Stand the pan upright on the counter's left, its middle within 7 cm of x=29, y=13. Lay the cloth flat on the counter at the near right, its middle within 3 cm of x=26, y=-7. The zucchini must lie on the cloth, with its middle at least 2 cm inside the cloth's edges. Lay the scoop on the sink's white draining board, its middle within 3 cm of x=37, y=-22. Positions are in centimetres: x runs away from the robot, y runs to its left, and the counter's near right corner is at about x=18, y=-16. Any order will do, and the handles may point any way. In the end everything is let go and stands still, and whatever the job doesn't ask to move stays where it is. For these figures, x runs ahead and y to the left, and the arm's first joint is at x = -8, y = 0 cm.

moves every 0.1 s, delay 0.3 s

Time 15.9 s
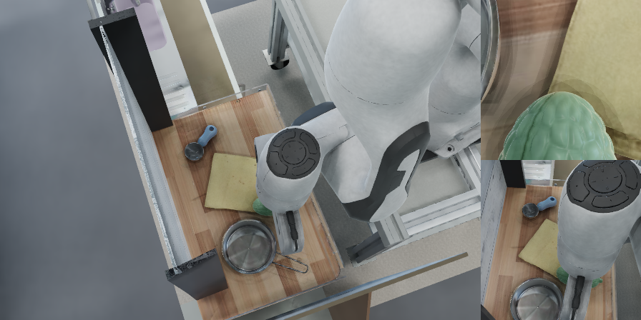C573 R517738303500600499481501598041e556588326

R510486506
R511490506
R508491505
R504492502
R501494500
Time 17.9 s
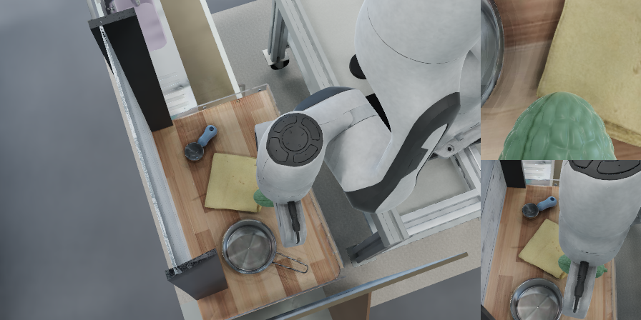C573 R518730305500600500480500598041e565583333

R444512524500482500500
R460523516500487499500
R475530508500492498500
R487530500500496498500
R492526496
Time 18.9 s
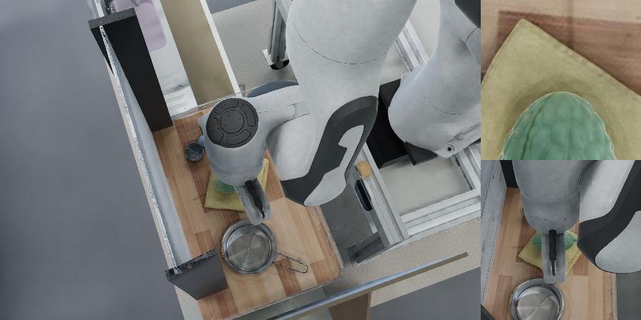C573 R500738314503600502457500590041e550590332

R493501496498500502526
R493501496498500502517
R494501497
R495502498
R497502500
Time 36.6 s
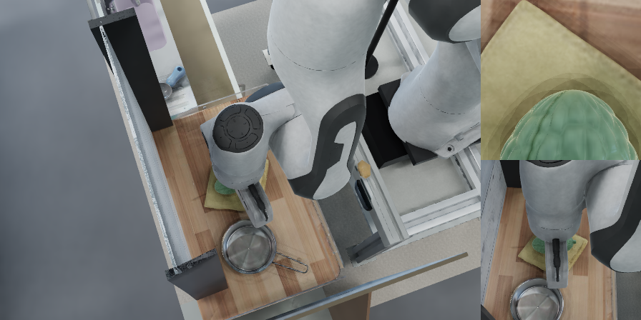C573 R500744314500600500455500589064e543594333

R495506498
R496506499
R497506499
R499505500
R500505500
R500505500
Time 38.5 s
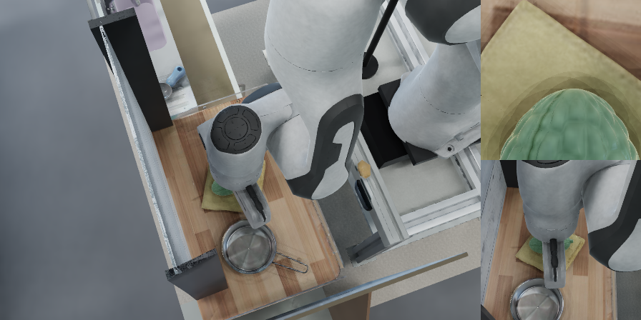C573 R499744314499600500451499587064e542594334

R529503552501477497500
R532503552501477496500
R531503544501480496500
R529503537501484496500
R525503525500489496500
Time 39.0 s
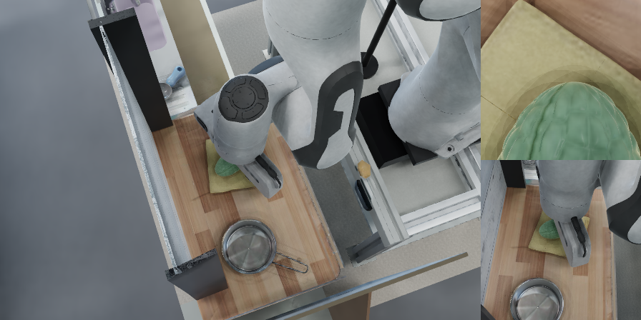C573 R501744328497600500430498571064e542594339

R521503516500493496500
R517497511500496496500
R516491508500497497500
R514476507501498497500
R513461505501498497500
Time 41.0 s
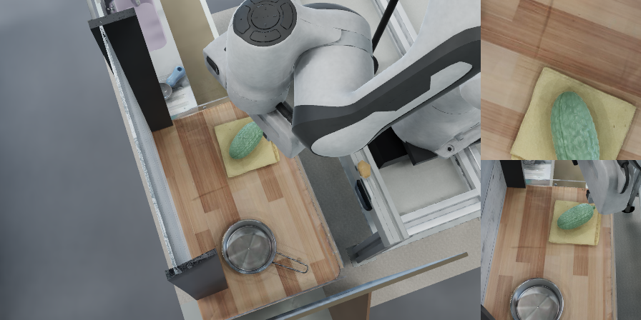C573 R507703330498600499436499577064e599579335

R508497503
R505497502
R502498502
hold
hold
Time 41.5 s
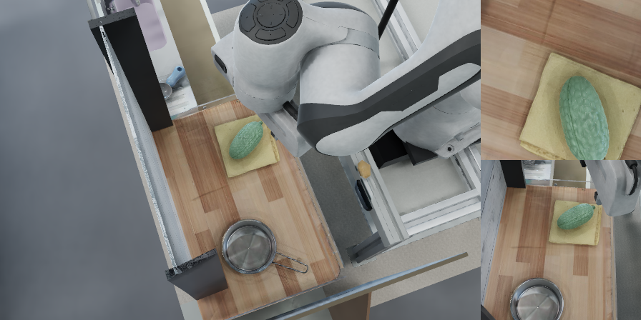C573 R510703331500600500437500578064e602579335

R498501500
R498502500
R498502500
R498502500
R498502500
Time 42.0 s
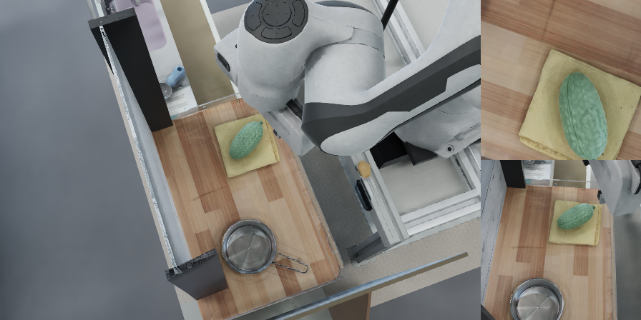C573 R511702331500600500436500577064e604579334

R498502500
R498501499
R498501499
R497500499
R497499499
R497499499
R498499499
hold
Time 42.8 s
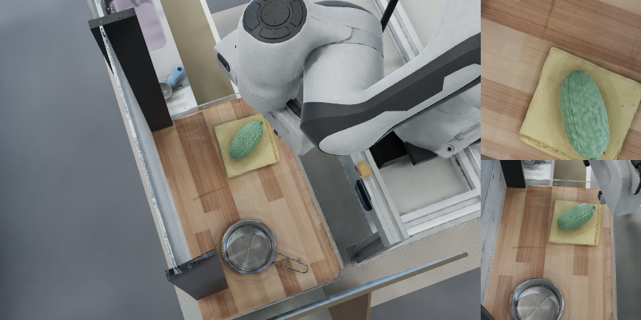C573 R511703331501600500436501577064e603579334

hold
hold
hold
hold
hold
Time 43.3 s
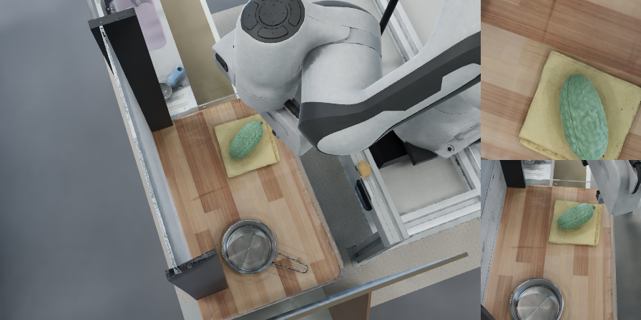C573 R510702331500600500436501577064e603579334

hold
hold
hold
hold
hold
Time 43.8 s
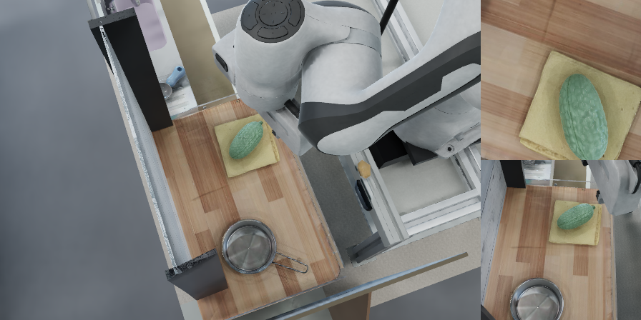C573 R510702331500600500436501577064e603579334

hold
hold
hold
hold
hold
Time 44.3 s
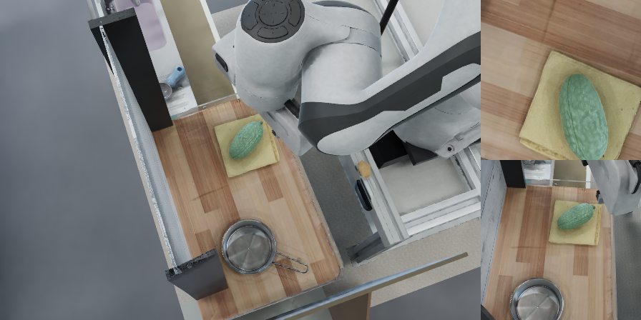C573 R510702331500600500436501577064e603579334

done
